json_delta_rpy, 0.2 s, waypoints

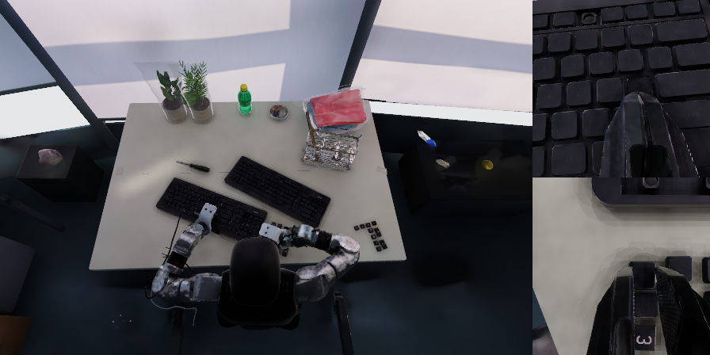R 196 -40 23, 17 49 -85, 94 -34 -2, 14. L 305 169 23, 68 -34 -66, -47 -88 -3, 0. Camera -108 -10 1129, 46 -2 -89, -2 -100 1

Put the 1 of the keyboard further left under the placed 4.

{"right": {"position": {"x": 1.1, "y": 0.2, "z": -9.2}, "rotation": {"roll": 0.0, "pitch": -0.3, "yaw": 0.1}, "grip": 0.00}, "left": {"position": {"x": -4.3, "y": 0.8, "z": -3.0}, "rotation": {"roll": 1.4, "pitch": 6.4, "yaw": 0.5}}}
